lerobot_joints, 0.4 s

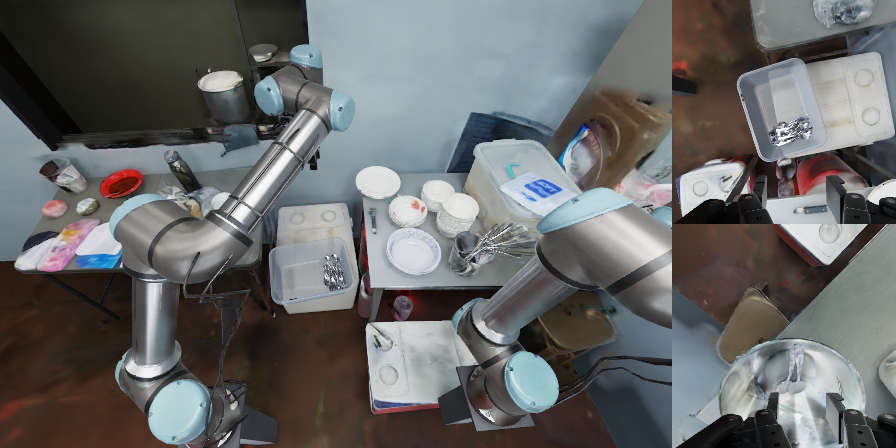R joints 19 -85 106 -124 -85 -21, 331 -880 232, 16 -20 -97, 76 65 0, 42. L joints 52 -59 42 -73 -90 62, 628 72 388, 0 0 -100, 99 -17 0, 52. Camera -97 50 971, 62 -3 -78, -7 -100 -1
{"right_j1.pos": 18.8, "right_j2.pos": -85.5, "right_j3.pos": 105.8, "right_j4.pos": -124.2, "right_j5.pos": -84.8, "right_j6.pos": -20.5, "right_grip.pos": 48, "left_j1.pos": 51.7, "left_j2.pos": -58.6, "left_j3.pos": 41.7, "left_j4.pos": -72.9, "left_j5.pos": -90.2, "left_j6.pos": 61.8, "left_grip.pos": 60}

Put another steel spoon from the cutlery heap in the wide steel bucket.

{"right_j1.pos": 16.9, "right_j2.pos": -91.0, "right_j3.pos": 99.0, "right_j4.pos": -111.9, "right_j5.pos": -84.3, "right_j6.pos": -22.3, "right_grip.pos": 48, "left_j1.pos": 51.7, "left_j2.pos": -58.6, "left_j3.pos": 41.7, "left_j4.pos": -72.9, "left_j5.pos": -90.2, "left_j6.pos": 61.8, "left_grip.pos": 60}
